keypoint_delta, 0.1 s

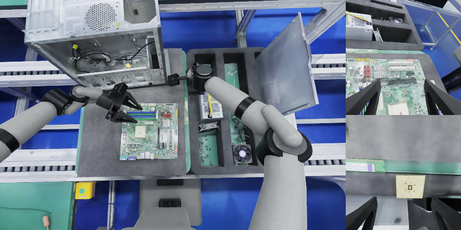R 82 738 300, 0 100 0, -6 0 100, 65. L -134 610 147, 84 41 -35, -22 -33 -92, 53. Base. Camera 770, -1 97 23, 100 1 0

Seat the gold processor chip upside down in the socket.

R500500500500500496500500504 L497508495516473506510486512 B500500500
